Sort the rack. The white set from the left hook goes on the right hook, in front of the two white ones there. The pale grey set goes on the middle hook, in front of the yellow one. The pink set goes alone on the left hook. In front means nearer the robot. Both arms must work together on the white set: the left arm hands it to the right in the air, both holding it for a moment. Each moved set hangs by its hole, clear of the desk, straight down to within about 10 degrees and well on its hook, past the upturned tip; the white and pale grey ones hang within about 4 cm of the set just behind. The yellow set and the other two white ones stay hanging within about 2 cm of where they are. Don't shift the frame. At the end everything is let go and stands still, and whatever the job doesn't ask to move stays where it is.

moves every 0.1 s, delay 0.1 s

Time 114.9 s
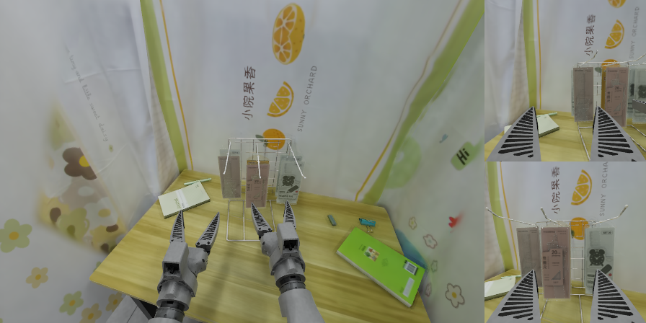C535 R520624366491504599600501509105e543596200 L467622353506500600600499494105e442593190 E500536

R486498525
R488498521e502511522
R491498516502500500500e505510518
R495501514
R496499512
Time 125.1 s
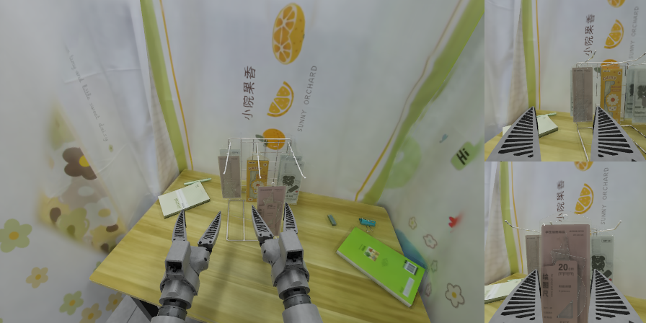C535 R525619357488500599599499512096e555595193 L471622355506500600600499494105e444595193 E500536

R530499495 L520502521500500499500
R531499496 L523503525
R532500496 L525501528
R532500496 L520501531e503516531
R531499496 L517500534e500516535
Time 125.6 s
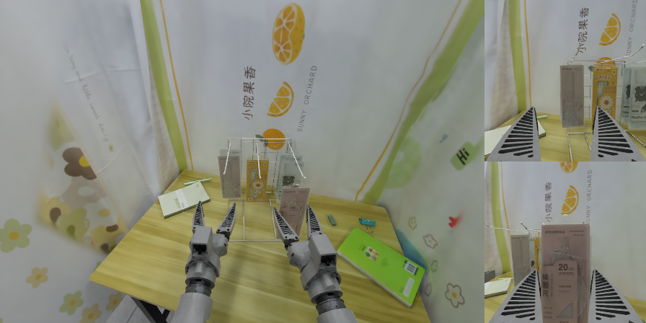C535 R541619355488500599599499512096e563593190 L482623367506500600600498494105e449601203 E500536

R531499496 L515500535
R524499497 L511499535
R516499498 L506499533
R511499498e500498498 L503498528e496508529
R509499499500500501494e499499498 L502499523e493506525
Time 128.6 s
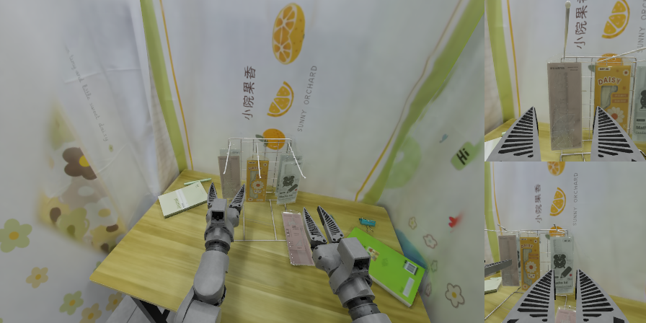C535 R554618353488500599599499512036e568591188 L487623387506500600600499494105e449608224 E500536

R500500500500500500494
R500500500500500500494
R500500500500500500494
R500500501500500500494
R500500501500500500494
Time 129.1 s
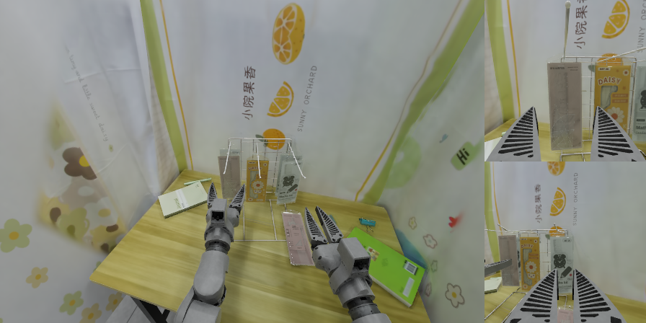C535 R554618353488500599599499512025e568591188 L487623387506500600600499494105e449608224 E500536

R500500500500500500494
R500500500500500500494
R500500500500500500494
R500500500500500500494
R500500500500500500494
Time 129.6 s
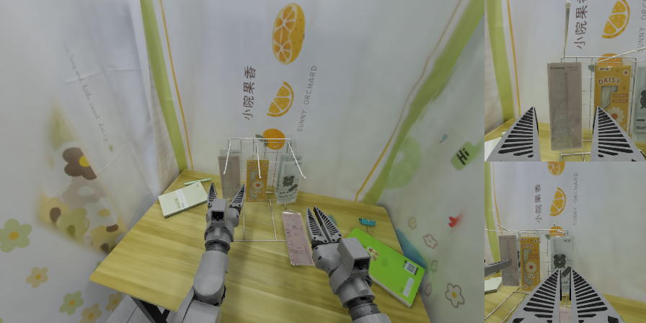C535 R554618353488500599599499512014e568591188 L487623387506500600600499494105e449608223 E500536

R500500500500500500495
R500500500500500500495
R500500500500500500495
R500500500500500500495
hold
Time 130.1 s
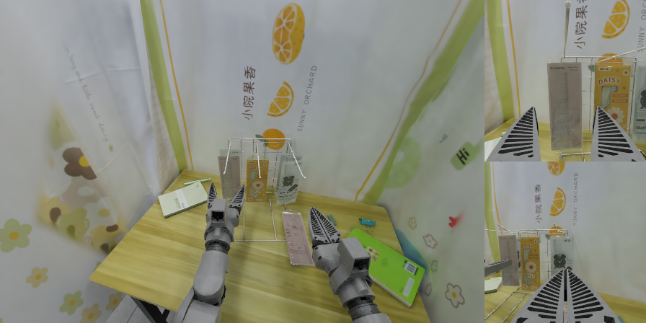C535 R554618353488500599599499512000e568591188 L487623387506500600600499494105e449608225 E500536

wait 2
L501500512
L502500524
L501498519
L500497517501500499500
L500499518e494502520
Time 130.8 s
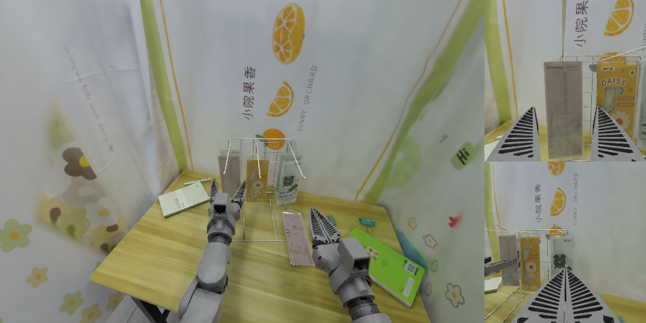C535 R554618353488500599599499512000e568591188 L488624394506500600600498494105e449609231 E500536

L500498519e493502521
L500497515
L499499512
L499499510
L499500508
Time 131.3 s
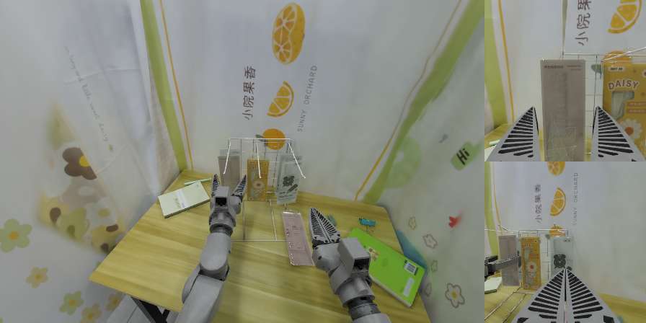C535 R554618353488500599599499512000e568591188 L489623401506500600600498494105e448610238 E500536

L498500507
L498500507
L498499507e494500509
L498499507e494500509
L499499505
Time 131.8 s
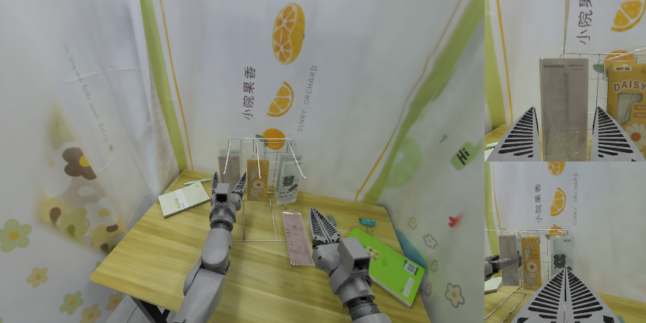C535 R554618353488500599599499512000e568591188 L489623404506500600600497494105e448610241 E500536

L499500502
hold
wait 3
L499500500500500500495
L499500500500500499495
L499500500500500499494
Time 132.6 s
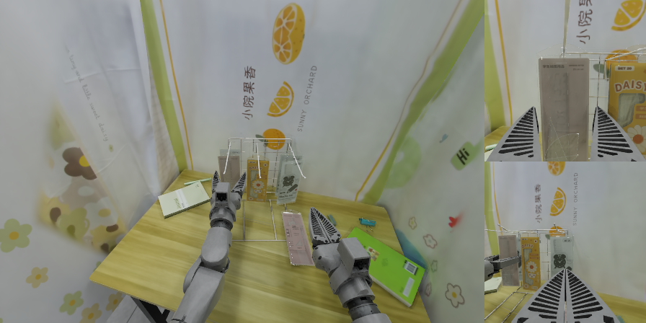C536 R554618353488500599599499512000e568591188 L488623405506500600600497494101e447610242 E500536

L500499500500500500494
L500499500500500500494
L500499500500500500494
L500500500500500500494
L500500500500500500495
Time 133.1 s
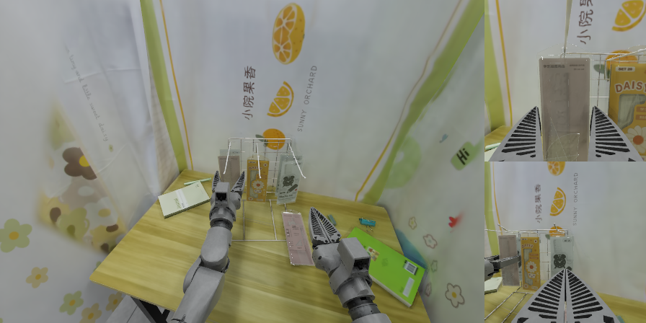C536 R554618353488500599599499512000e568591188 L488623405506500600600497494094e447610242 E500536

L500500500500500500495
L500500500500500500507
hold
hold
hold
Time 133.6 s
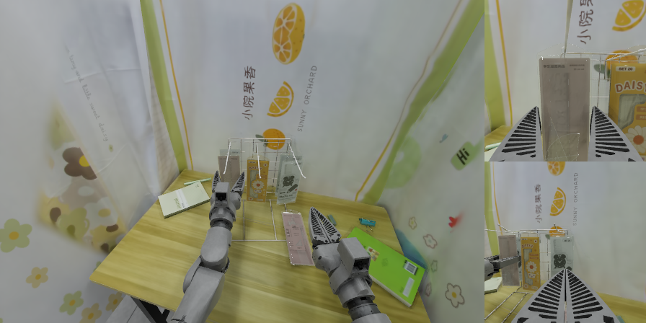C536 R554618353488500599599499512000e568591188 L488623405506500600600497494094e447610241 E500536

L501499500
L502498500
L502498497
L501499494
L501500491
L501500489
L501501486
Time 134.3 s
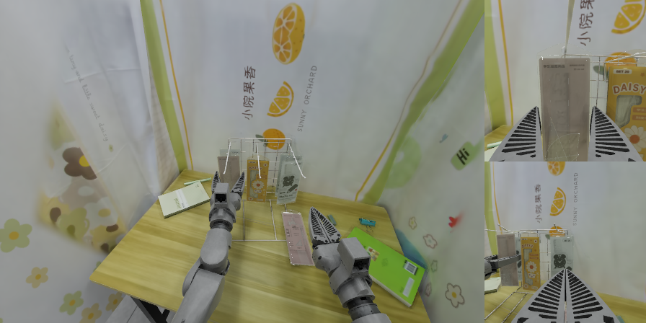C536 R554618353488500599599499512000e568591188 L488622402506500600600496494094e447610238 E500536

L501501483
L500501481
L500500481
L500499481
L500498481
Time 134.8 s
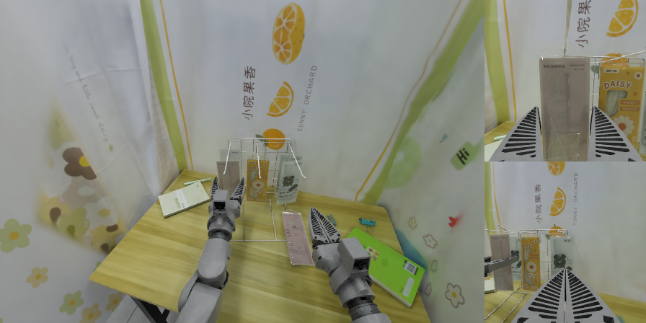C536 R554618353488500599599499512000e568591188 L488622394506500600600496494094e446609231 E500536

L500499481
L500499482
L500499482
L500499482
L501499488
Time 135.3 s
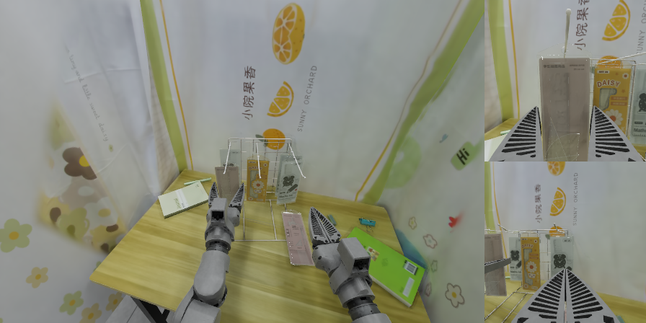C536 R554618353488500599599499512000e568591188 L488622385506500600600496494094e445608224 E500536

L501499489
L501498489
L500499489
L500499493
L501499494
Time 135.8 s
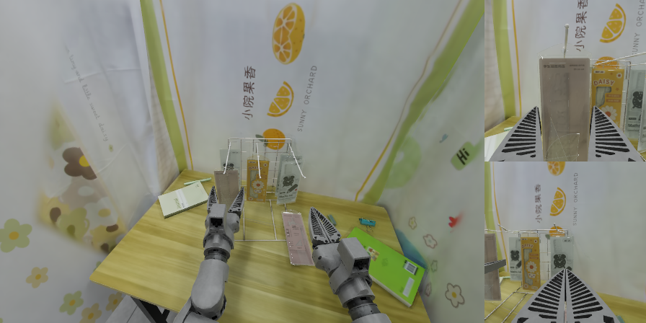C536 R554618353488500599599499512000e568591188 L487622381506500600600496494094e444607219 E500536

L501499494
L501499493
L501499493
L501499493
L501499495
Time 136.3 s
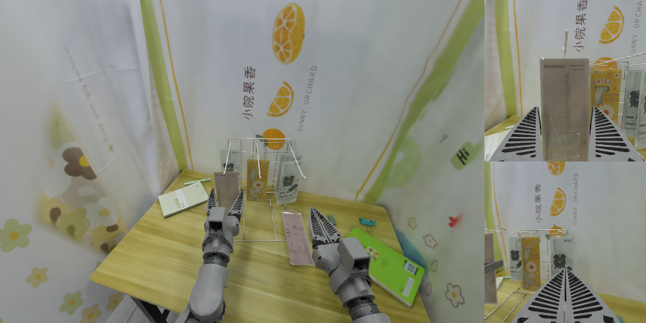C536 R554618353488500599599499512000e568591188 L487622378506500600600496494094e444606217 E500536

L501499498
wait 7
L500499500
L501499500
L500499492
L500499485
L500498484
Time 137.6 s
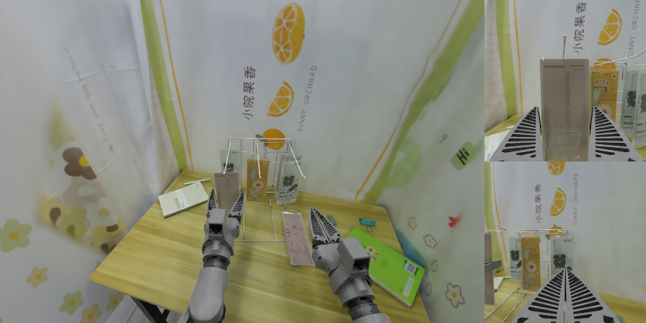C536 R554618353488500599599499512000e568591188 L488621375506500600600497494094e443605214 E500536

L500497487
L499496488
L499497488
L500497489
L500496489
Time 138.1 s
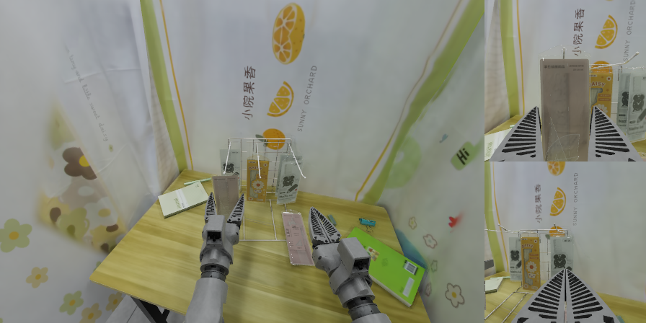C536 R554618353488500599599499512000e568591188 L488619369506499600600497494094e443603208 E500536

L500496489
L499497489
L500499485
L500501481
L508505486501504500500
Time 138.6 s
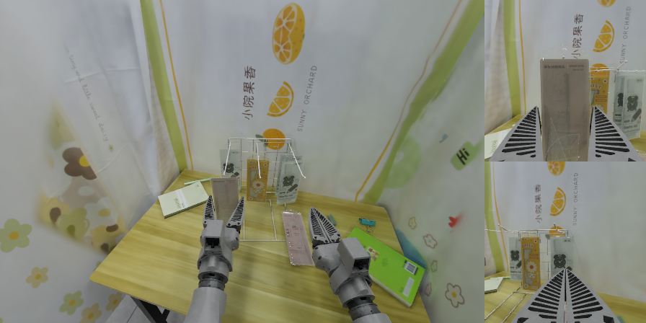C536 R554618353488500599599499512000e568591188 L488617362506500600600497494094e442602205 E500536

L515510492504507500500
L526510497503506500500
L532506500501503500500
L532501501
L526501503
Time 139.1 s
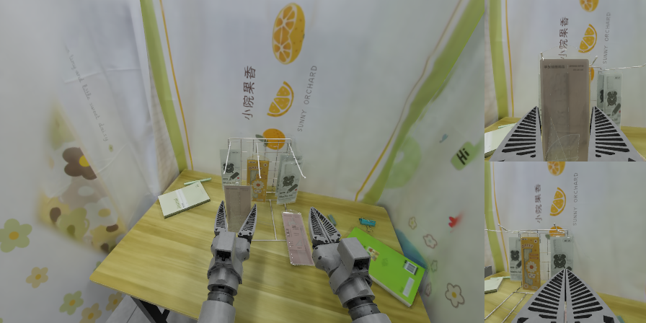C536 R554618353488500599599499512000e568591188 L501619360514496599599498486094e442602206 E500536

L523502504
L520502504
L516502503
L512502503
L510503503
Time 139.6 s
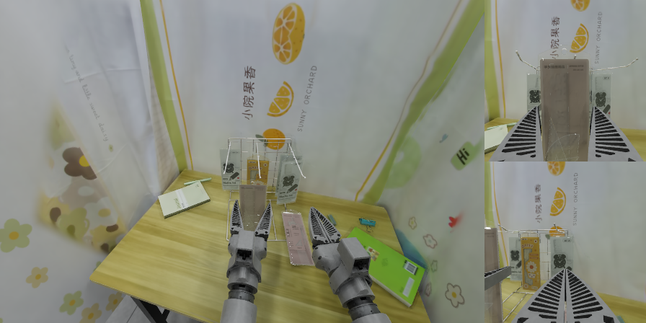C536 R554618353488500599599499512000e568591188 L510619361513496599599497486094e448604209 E500536

L508503504
L507503504
L506502504
L506502503
L506502503
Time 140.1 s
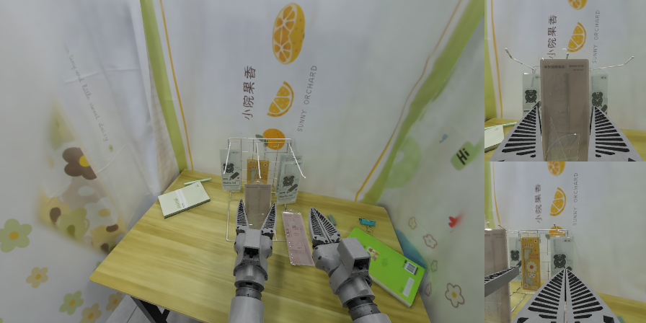C536 R554618353488500599599499512000e568591188 L513620362513496599599497487094e450605211 E500536

L506503503
L504503502
L502502502
hold
hold
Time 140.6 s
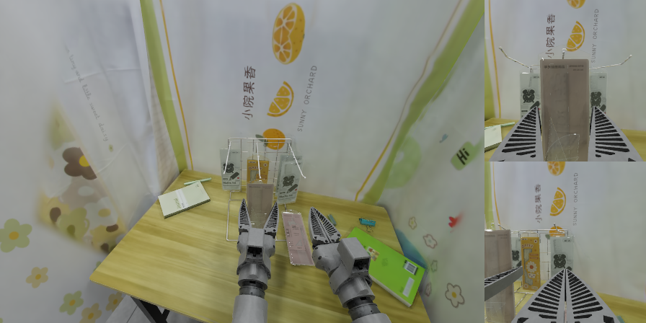C536 R554618353488500599599499512000e568591188 L515620363513496599599497487094e451605213 E500536

hold
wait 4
L500498502
L500496505
L500496507
L500497508
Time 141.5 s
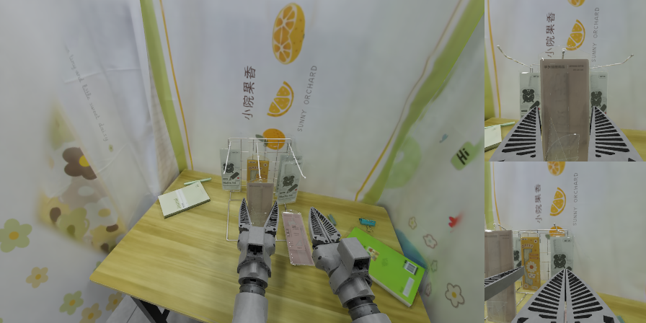C536 R554618353488500599599499512000e568591188 L515620364513496599599498487094e451605214 E500536

L500501511
L499505513
L499506513
L499505512e496504515
L499504512e495504515
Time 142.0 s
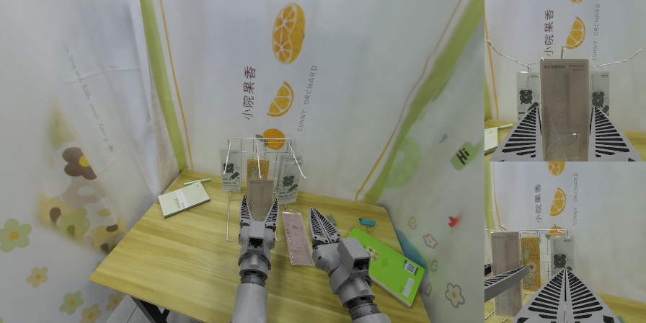C536 R554618353488500599599499512000e568591188 L515621370513496599599498487094e452607219 E500536

L499505512
L499504514
L498501515
L498500520
L499501523
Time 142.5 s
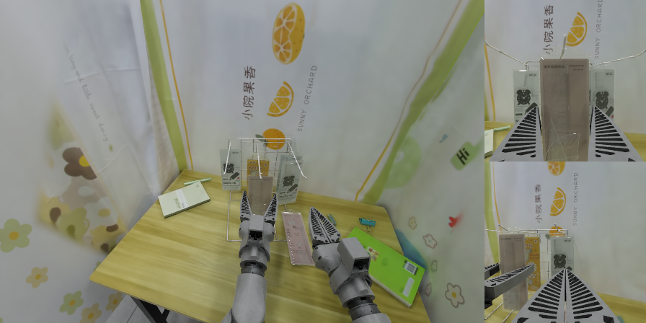C536 R554618353488500599599499512000e568591188 L516622376514496599599498486094e452608226 E500536

L499500526
L499499525
L498499517e496502518
L498500513e494501516
L499501513
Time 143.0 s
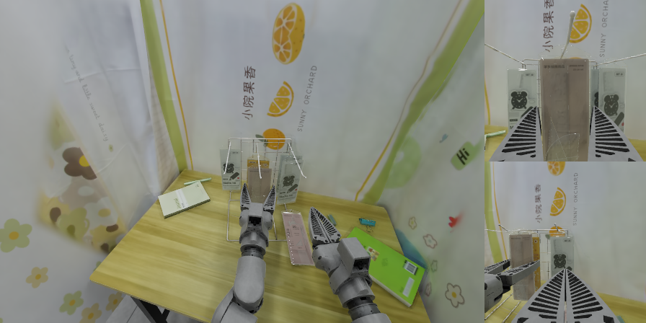C536 R554618353488500599599499512000e568591188 L516622386513496599599498486094e453609234 E500536

L499501513
L499501511
L498501508
L497501506
L498501506
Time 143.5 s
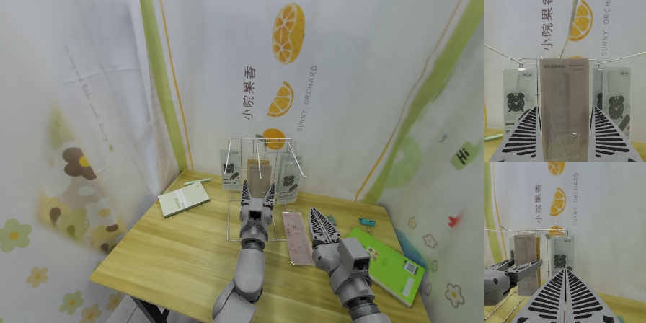C536 R554618353488500599599499512000e568591188 L516622390514496599599498486094e452610239 E500536

L498501507
L498501507e495500509
L498501507e494500510
L498501505
L498501502
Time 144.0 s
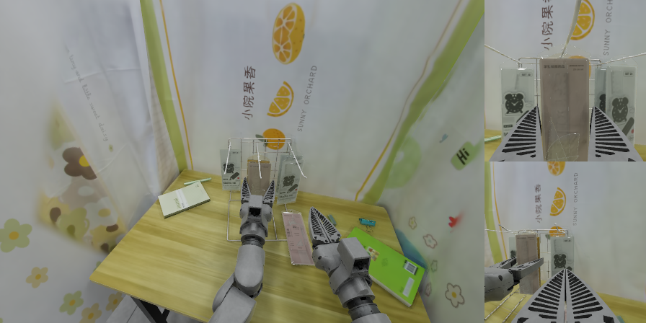C536 R554618353488500599599499512000e568591188 L516622393513496599599498486094e451610242 E500536

L498502500
L498502500
L498502500
L498502500
hold
hold
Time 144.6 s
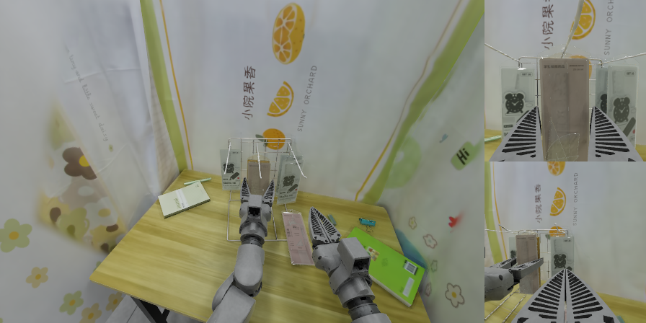C536 R554618353488500599599499512000e568591188 L516622393513496599599498486094e451610242 E500536

hold
hold
L500501500500501500514
L500502500501501500512
L500501499501500500508
L500500498
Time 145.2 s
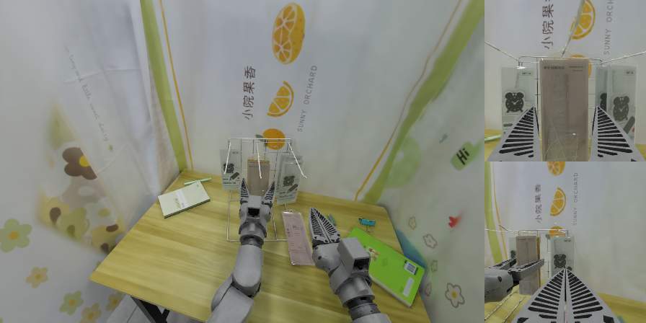C536 R554618353488500599599499512000e568591188 L516623392514495599599498486104e450610241 E500536

L499502485
L499504471
L489512472499500501500
L478518480498499501500
L476517487
